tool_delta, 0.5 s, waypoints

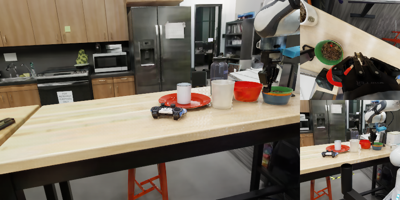R 483 219 800, 0 100 2, -82 1 -57, 16. Camera 305, -2 28 96, 100 6 0

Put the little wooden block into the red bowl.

R425459470498502500484
